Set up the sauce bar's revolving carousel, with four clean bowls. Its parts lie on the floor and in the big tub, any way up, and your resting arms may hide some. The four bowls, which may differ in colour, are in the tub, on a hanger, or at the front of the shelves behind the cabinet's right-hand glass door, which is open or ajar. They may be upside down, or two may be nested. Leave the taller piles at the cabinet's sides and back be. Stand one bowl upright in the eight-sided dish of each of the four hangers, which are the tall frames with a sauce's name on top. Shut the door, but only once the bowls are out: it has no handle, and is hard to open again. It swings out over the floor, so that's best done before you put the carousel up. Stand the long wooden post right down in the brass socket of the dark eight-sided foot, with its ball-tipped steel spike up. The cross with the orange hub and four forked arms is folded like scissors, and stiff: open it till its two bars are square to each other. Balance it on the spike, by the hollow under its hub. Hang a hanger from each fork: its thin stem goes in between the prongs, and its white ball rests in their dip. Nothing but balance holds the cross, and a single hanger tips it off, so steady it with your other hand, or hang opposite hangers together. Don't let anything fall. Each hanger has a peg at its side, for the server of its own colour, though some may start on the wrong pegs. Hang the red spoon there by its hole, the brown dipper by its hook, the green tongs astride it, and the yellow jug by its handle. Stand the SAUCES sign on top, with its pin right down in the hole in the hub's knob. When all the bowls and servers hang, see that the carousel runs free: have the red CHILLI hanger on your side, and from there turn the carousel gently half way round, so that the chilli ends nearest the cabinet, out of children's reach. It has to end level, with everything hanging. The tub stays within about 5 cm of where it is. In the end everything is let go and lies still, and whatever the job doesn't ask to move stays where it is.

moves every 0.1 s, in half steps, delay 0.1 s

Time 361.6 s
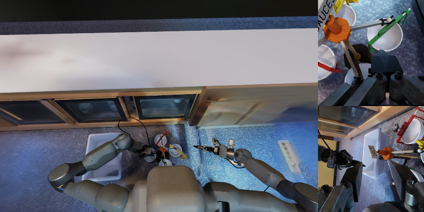C560 R564767322412538530544589516037e649675238 L493794310560579488480500402000e378717265

hold
hold
hold
hold
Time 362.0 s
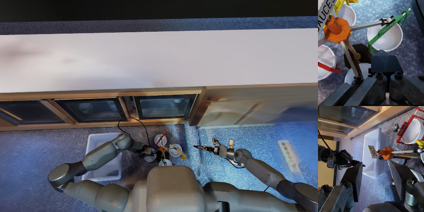C560 R564767322412538530544589516037e649675238 L493793310560579488480500402000e378717265

hold
hold
hold
hold
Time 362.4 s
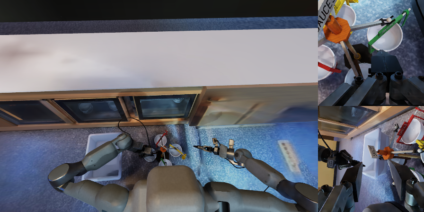C560 R564767322412538530544589516037e649675238 L493793310560579488480500402000e378717265

done
